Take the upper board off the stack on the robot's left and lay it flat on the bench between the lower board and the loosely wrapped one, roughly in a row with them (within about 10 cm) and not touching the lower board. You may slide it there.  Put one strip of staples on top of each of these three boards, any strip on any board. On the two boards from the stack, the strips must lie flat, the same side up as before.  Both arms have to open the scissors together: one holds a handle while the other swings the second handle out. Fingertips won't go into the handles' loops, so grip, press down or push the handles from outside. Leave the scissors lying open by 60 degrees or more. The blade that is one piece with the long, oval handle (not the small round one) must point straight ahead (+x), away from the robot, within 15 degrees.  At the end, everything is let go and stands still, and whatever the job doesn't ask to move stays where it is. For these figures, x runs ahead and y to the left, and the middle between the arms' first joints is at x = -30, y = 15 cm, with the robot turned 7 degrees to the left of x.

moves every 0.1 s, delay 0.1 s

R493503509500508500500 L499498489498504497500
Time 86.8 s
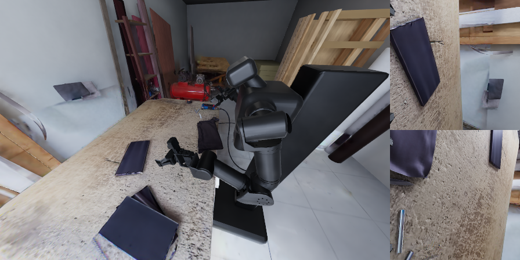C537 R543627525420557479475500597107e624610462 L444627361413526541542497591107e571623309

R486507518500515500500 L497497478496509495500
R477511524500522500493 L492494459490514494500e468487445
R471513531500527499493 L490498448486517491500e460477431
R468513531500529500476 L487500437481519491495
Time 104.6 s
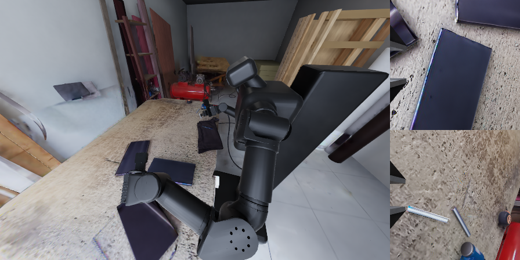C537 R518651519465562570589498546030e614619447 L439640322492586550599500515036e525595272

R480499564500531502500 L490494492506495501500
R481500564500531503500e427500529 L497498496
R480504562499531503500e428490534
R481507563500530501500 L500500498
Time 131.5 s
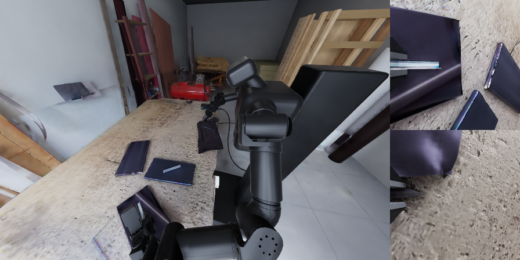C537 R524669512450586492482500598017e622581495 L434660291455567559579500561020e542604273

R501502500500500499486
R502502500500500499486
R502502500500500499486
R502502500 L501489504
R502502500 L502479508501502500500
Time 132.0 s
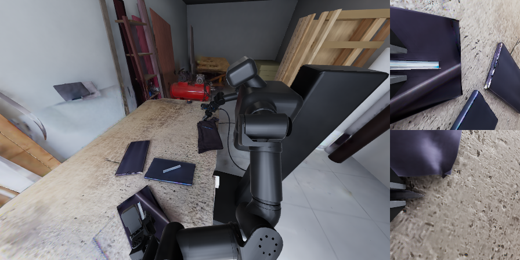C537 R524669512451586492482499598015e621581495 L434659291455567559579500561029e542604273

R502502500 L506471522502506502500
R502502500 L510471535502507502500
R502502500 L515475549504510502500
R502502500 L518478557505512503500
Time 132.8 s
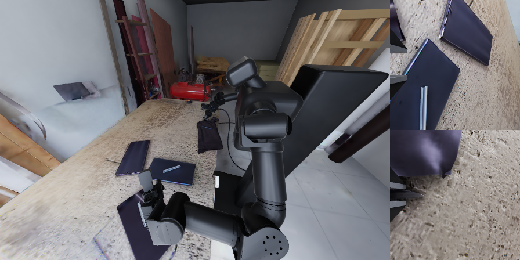C537 R524669512451587492482499598015e621581495 L444642327468558575592500539030e546605273

R502502500 L516492556505511502500
R502502500 L513493549505510502500
R502502500 L510495536504508501500
R502502500 L507496526503506500500
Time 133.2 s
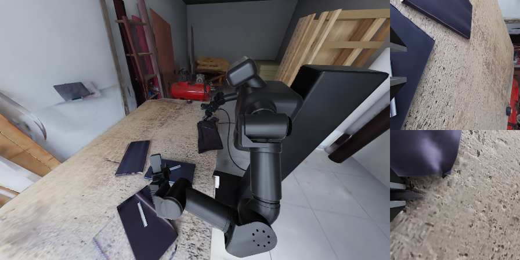C537 R524669512451587492482499598016e621581495 L450639348479551583597500525034e544608277

R502502500 L503498513
R502502500 L501499505
R502502500
R502502500
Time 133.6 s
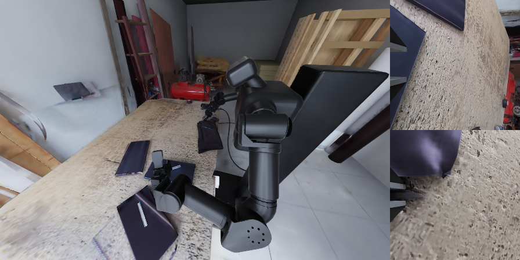C537 R524669512451587492482499598016e621581495 L451639352482550585598499521034e543609279

R502502500
R502502500
R502502500
R502502500
R499490497
R496478494500501500490
R480465483501503504490
R470462472501505505490
R459465459500505506490
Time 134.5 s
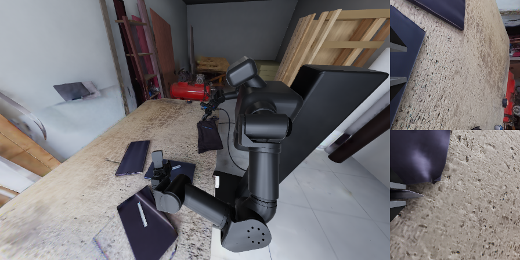C537 R521661508450587494487499599016e621582494 L451639352482550585598499521034e543609279

R451468455501506508490
R448474450500506508490
R447478448500506508490
R445481447500506507490e446556468
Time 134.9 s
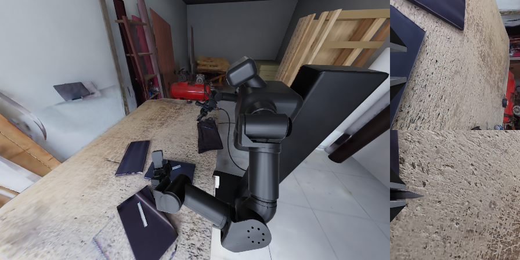C537 R504652490445583502498496600016e611595489 L451639352482550585598499521034e543609279

R444483445498506506490e439553460
R443485443497507506490
R445489446498507505490
R446493443497507503490
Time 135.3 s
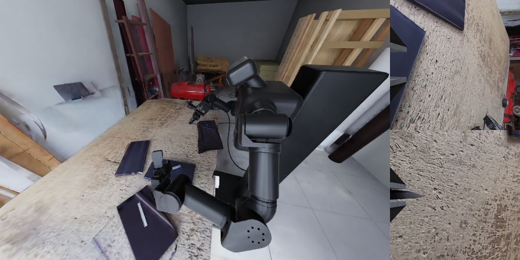C537 R484649470441580509509495599016e589615473 L451639352482550585598499521034e543609279

R447495444497507501490e444512456
R448498443496507500490e448502463
R450502447497507499490
R451505445497506498490
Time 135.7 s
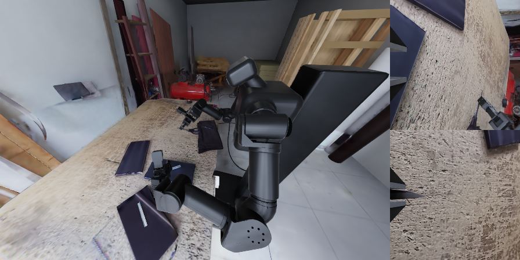C537 R464649450443581514521498598016e567620455 L451639352482550585598499521034e542609279

R452507446497507497490
R453512447497507496490 L497507509494500499474
R453517448497507496490e450471499 L494515518489500498474
R460523459500505496490 L494513521488501499475
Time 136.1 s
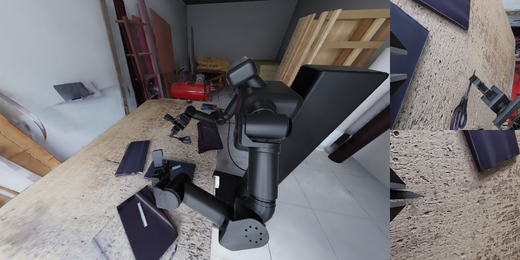C537 R445655428449584516533502595016e548615442 L451642354483555582598498522018e540609279

R467526470502504496490 L494511519489500499490
R478523480501503498490 L496505511494500500500
R485519491502501499490 L498499505
R492515497
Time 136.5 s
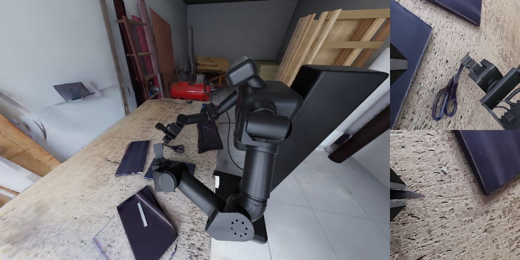C537 R434666416454587518538501592016e533603443 L449646360484564575598499522000e534609281

R495508502
R497503500
hold
hold
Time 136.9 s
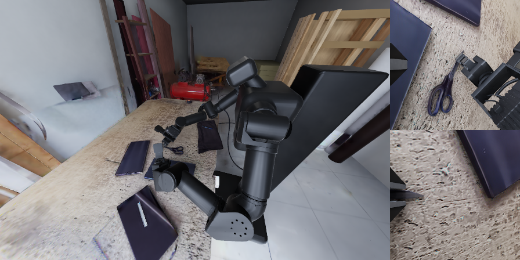C537 R432669415455587519538500592016e530600443 L449645360484564575598500522000e534609282

hold
hold
R500500500500500501515
R500500500500500500515
R500500500500500500513
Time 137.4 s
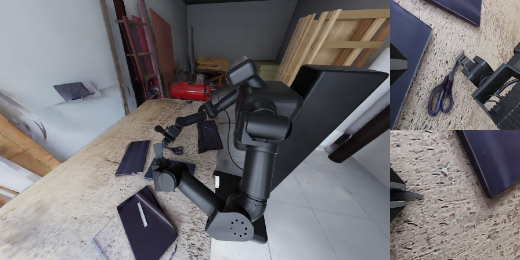C537 R432669415454587519538500592021e530600443 L449646360483564575598500522000e534609281

hold
hold
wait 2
R505491498498500499500
R510482497497500498500
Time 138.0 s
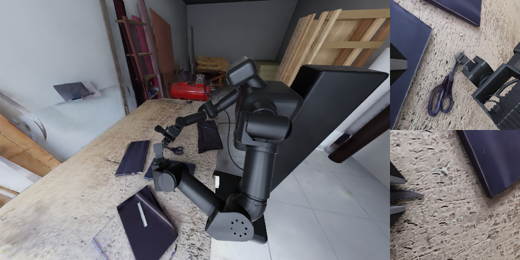C537 R433669415455587519538500592029e531600443 L449646360483564575598500522000e534609281

R523481496493501495496
R536485492489501492500
R548491489485501490483e526517527
R554495487482502489485e531518528
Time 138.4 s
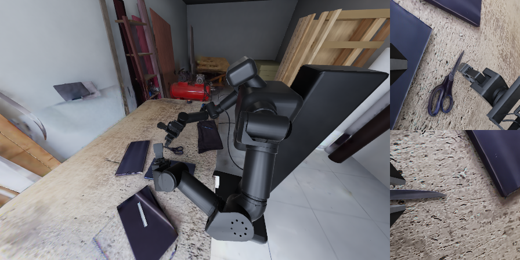C537 R444661411463593507539509591024e537605449 L449646360483564575598500522000e534609282

R556501490483503490479 L504502511
R557504488482504490486 L507505522501500500500
R551506489484504491495 L514508539503501500500
R542507492486503493500e531509521 L517511548503501500500
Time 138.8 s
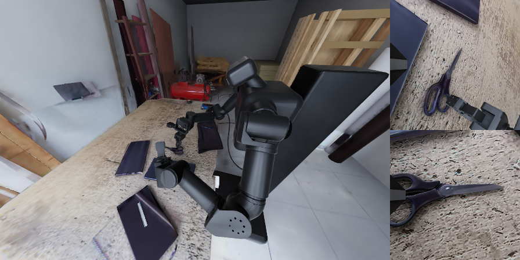C537 R466661405476596483546526585000e550613457 L451647366483564575598501522000e534611284

R531508494490503495500e520502522 L522514558504501500500
R522509499495502497500 L523515562504501500500
R512505497497500498500 L522516557504501499500
R505503500 L518516549503501499500
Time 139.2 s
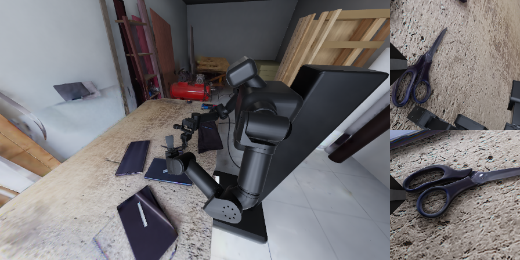C537 R477663402481594471550534579000e559615463 L458653388482560578598501522000e536617294

Re496493510 L512516533
R500500502e494492512 L509514523
R499500503 L504508510
L502503504
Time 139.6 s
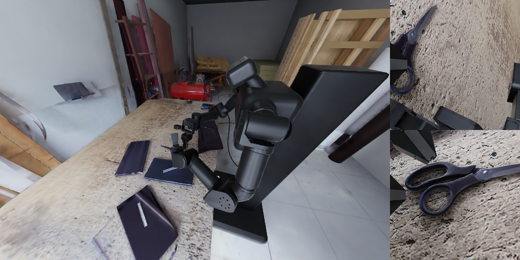C537 R478663402482594471551534579000e558613466 L463659400483559579598500521000e536620302

hold
hold
hold
hold
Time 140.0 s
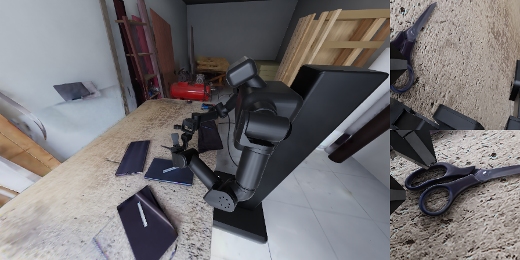C537 R478663402482594471550534579000e558613466 L463659400483559579598500521000e536620302

hold
hold
hold
R498507498 L499506498
R497515495500502500500 L498512496
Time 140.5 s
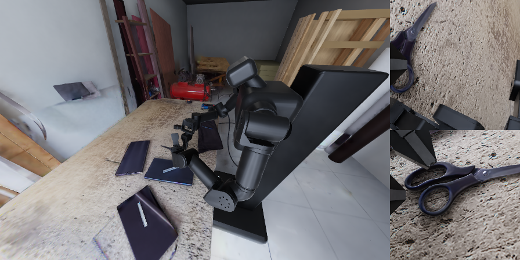C537 R478664402482594471551534579000e558613466 L463659401483559579598500521000e536621303

R499516495 L499516496
R502513496 L500517497
R501507499e497497504 L501514499
R501503499e496496506 L502511500
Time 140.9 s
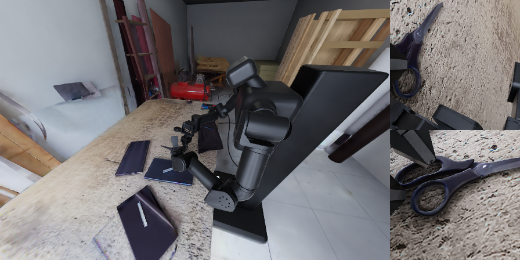C537 R477669401481594471552534578000e558614465 L462664399483559579598500521000e537621303

L502506500
L502504499
L502504499
L502504499
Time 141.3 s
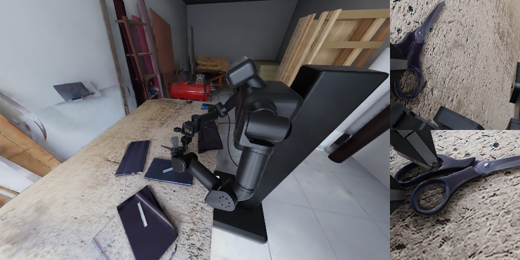C537 R477670401481594471552534578000e557613466 L462666400483558579598500521000e537621303

L502504499
L502504499
L502504499
L502504499
R493500503 L502504499
R485500506 L502504499
R486499514 L502504499
R490498520 L502504499
R490500525 L502504499
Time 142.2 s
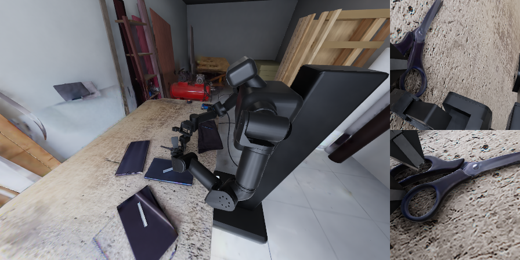C537 R473669404482594471551535579000e554611466 L462666400483558579598500521000e537621303

R489500524 L502504499
R487499522 L502504499
R485499521 L502504499
R486499522 L502504499
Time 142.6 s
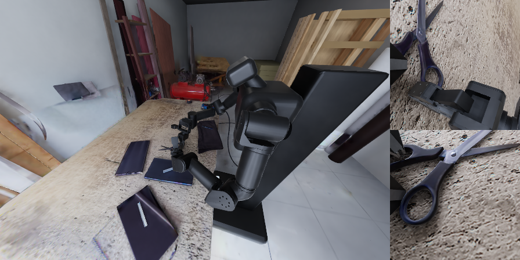C537 R469670413482594471552534579000e552608470 L462666400483558579598500521000e537621303

R488499523 L502504499
R487500523 L502504499
R485500522 L502504499
R484499519 L502504499
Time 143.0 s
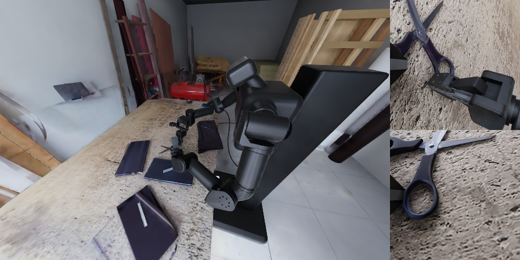C537 R465670421482594471552534579000e549605472 L462666400483558579598500521000e537621303

R484499516 L502504499
R490499508 L502504499
R497499502 L502504499
L502504499
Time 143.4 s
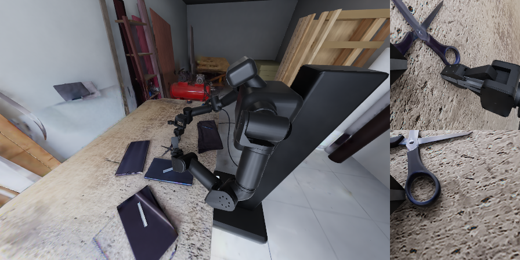C537 R460669427481594471552534578000e546602472 L462666400483558579598500521000e537621303

L502504499
L502504499
L502504499
L502504499
L502504499
R503498498 L502504499
R505495498 L502504499
R504485502501501499500 L502492496
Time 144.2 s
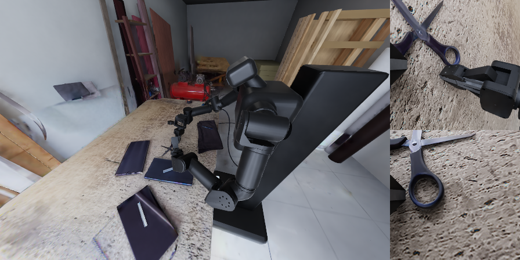C537 R461669425482594471552534579000e546602472 L462666400483558579598500521000e537621303

R502477507503502499500 L501481493
R504466514507504496531 L496464483501500501532
R508460522511506493531 L491455475501500501532
R508459525513507492540 L489457469500499501540
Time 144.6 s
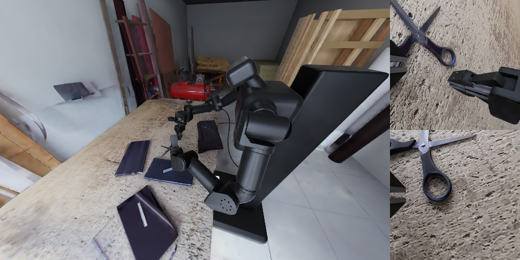C537 R464659429487597480557524579015e547600475 L462657395484559579598498521016e537619299

R509463526514507491526e485460528 L489460468500499502525
R507473521511505493515e482448532 L492471474500500501515
R503480525512503495505 L494480480500500501505
R501489513506502498500 L497489490
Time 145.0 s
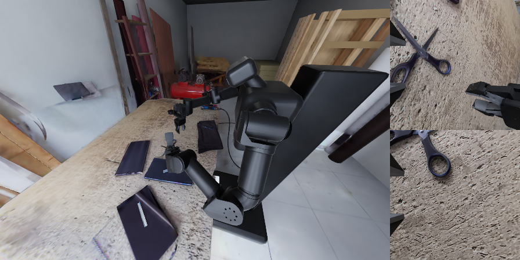C537 R469647437499600496565503576049e543589483 L458644384483559579598499522049e535616292

R498495505 L499495496
R499499502 L501498500
R499499502 L501498500
R499499502 L500497500
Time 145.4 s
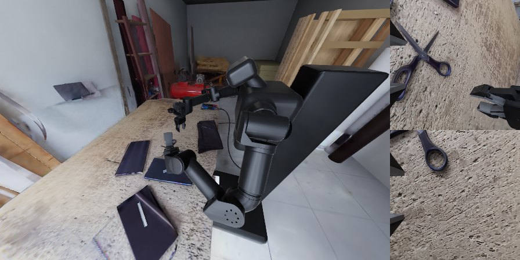C537 R469645439500600499566500575049e541584485 L458642382483559579598500522049e535615290

R499499502 L500497500
hold
hold
hold
hold
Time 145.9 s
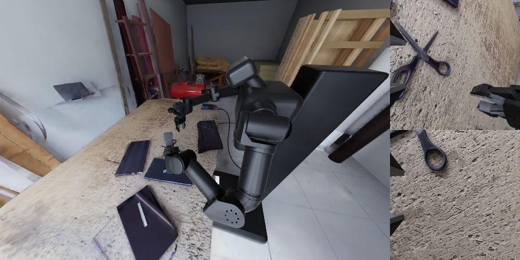C537 R469645440500600500566500575049e541584485 L458642382483559579598500522049e535615290

hold
hold
hold
hold
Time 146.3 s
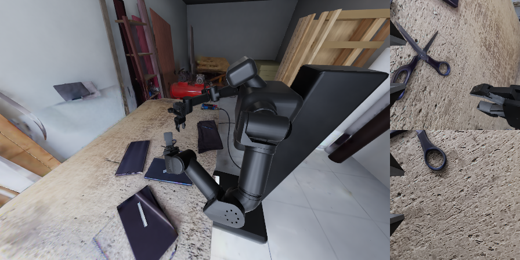C537 R469645440500600500566500575049e541584485 L458642382483559579598500522049e535615290

hold
hold
hold
hold
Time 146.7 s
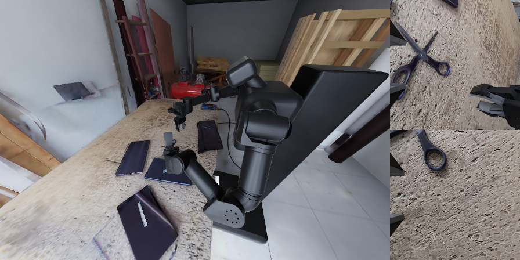C537 R469645440500600500566500575049e541584485 L458642382483559579598500522049e535615290

hold
hold
hold
hold
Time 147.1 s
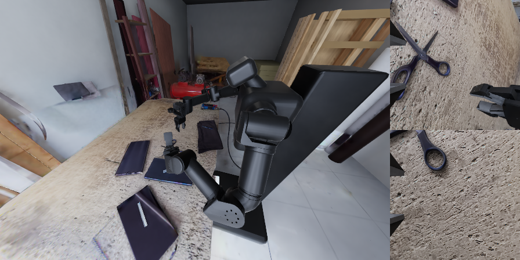C537 R469645440500600500566500575049e541584485 L458642382483559579598500522049e535615290

done
